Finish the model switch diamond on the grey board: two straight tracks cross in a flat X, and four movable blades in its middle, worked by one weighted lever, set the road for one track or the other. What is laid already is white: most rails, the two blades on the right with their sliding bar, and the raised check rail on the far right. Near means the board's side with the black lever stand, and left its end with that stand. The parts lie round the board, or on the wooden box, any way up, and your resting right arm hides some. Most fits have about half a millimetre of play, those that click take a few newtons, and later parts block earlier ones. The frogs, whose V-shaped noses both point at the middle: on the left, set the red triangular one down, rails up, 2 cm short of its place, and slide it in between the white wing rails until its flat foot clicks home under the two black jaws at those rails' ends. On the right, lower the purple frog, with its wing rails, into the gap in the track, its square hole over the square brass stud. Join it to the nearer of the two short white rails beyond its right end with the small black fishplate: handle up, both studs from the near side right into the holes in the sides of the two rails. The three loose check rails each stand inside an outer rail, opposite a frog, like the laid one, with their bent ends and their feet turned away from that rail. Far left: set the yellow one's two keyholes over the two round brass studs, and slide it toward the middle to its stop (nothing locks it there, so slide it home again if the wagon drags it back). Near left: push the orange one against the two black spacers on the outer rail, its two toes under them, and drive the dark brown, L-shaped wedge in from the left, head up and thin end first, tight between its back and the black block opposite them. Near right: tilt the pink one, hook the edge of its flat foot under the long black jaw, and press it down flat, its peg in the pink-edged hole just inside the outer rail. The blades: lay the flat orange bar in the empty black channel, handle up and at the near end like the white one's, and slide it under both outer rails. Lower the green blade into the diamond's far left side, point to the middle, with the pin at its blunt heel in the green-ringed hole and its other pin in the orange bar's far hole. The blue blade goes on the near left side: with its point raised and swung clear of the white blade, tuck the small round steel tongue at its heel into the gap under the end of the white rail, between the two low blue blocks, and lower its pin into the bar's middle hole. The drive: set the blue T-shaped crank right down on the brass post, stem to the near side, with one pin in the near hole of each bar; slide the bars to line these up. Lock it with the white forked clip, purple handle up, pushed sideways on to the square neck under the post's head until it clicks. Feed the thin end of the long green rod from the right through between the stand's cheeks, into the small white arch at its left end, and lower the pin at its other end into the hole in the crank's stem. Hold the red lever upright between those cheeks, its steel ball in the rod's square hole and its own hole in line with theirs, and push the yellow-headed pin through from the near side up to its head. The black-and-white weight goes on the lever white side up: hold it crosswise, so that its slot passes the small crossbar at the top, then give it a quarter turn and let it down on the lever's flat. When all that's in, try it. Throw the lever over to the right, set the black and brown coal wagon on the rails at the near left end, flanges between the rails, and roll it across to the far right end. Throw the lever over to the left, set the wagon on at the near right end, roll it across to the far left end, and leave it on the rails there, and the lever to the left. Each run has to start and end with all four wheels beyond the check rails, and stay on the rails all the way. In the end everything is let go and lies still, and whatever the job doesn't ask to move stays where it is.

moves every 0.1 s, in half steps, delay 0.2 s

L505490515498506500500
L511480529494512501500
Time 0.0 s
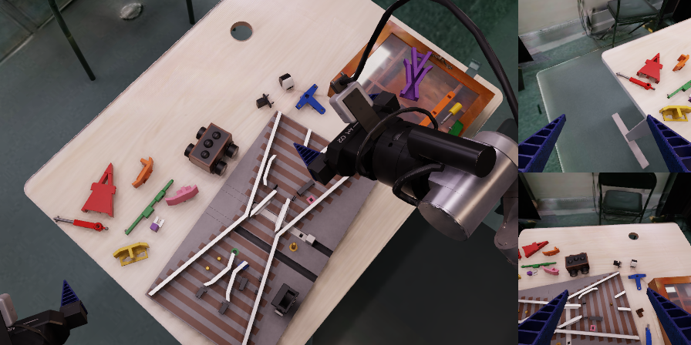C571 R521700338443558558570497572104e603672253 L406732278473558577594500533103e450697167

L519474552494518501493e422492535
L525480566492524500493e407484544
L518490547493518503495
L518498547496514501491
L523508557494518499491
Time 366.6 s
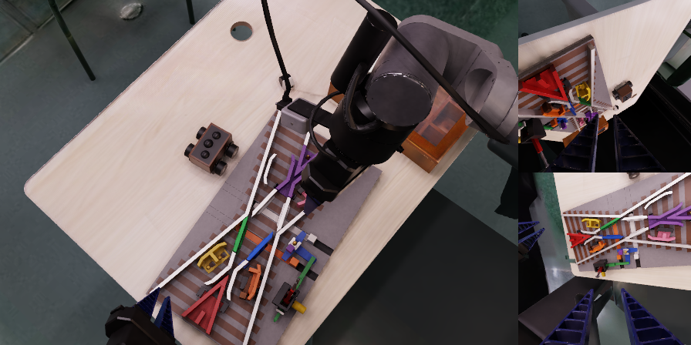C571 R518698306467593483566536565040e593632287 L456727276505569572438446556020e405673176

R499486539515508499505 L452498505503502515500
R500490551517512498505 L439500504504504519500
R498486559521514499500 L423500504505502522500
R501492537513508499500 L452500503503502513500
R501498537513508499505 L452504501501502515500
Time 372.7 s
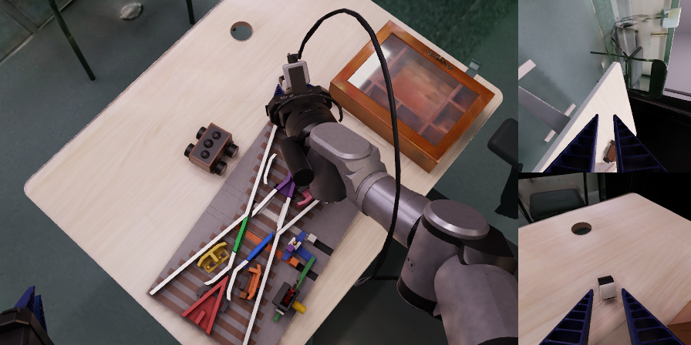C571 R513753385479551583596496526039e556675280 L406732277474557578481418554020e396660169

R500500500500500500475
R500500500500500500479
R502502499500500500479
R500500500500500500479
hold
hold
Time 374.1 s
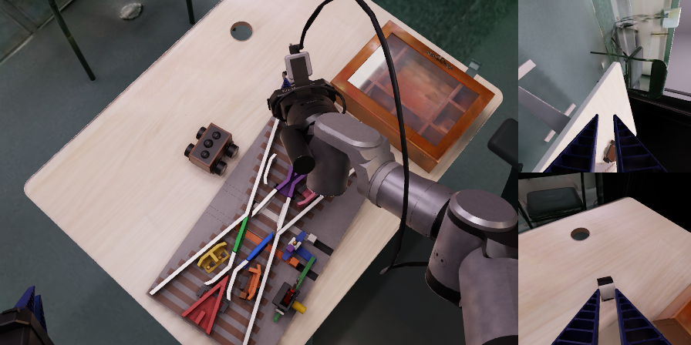C571 R515743382482557580596493526022e565669284 L406732277474557578481418554020e396660169

R489440444473490477490
R492444440473488477490
R496454437474488479490
R496458439476490482490
R498472456482494488490
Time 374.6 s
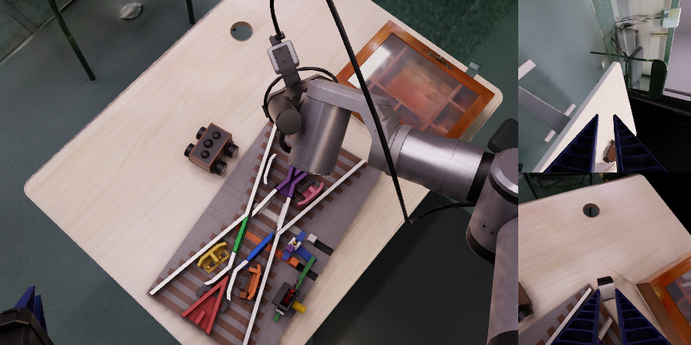C571 R514729366490578561591482538022e572655291 L406732277474557578481418554020e396660169

R498474456484492488490
R504476441477492482490
R497476454482492488490e489468514
R495478453484492490490e489470512
R504480439479490485490
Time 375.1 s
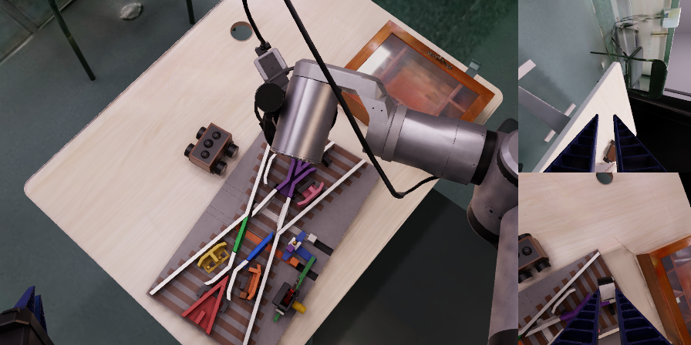C571 R513724352497589545585479548022e570648294 L406732277474557578481418554020e396660169

R500482447480492487490
R498484448480492489490
R499488436477490486490
R498488446482492490490
R498490446481492491490
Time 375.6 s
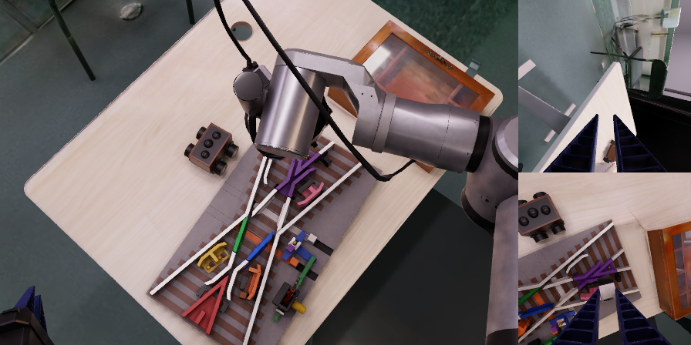C571 R515720337506596526578480559022e566643296 L406732277474557578481418554020e396660169

R501492434476490488490
R496492446480490491490e480480508
R498494446480490491490e478474507
R506494440476490488490
R503496451480492489490
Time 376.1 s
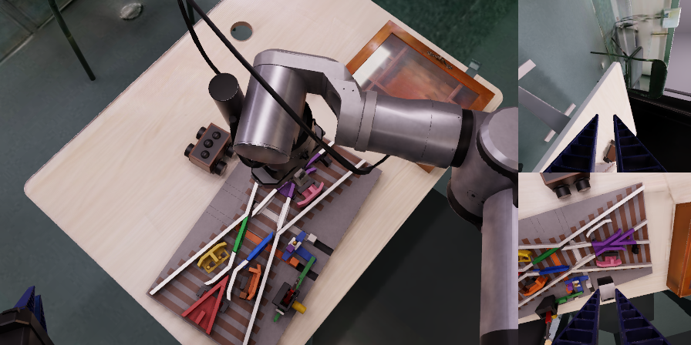C571 R514718321512599508572486568022e561641297 L406732277474557578481418554020e396660169

R500498449478490491490
R503498435472488489490e470484503
R501500453481492491490e476476505
R503502462481492491490
R503504445471490491490
